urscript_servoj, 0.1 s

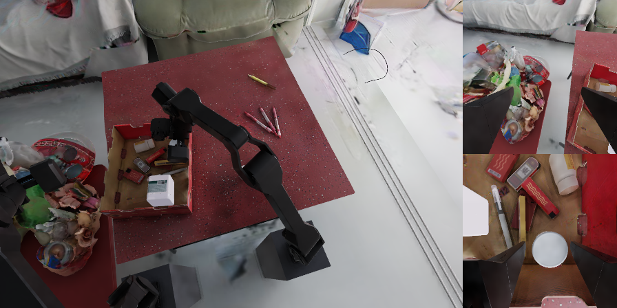R joints 30 133 119 -63 -15 -46, 419 58 73, 7 33 -94, 98 -21 0, 57. L joints 32 69 76 -48 10 15, 304 384 286, 72 24 -65, 25 -97 -8, 86. Camera -8 -15 802, 42 -12 -90, -28 -96 -1
servoj([0.5159, 2.3182, 2.0778, -1.0939, -0.2568, -0.8068]) # right
rq_move(86) # right
servoj([0.5647, 1.2111, 1.3298, -0.8443, 0.1824, 0.2658]) # left
rq_move(0) # left

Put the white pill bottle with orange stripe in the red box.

rq_move(87) # right
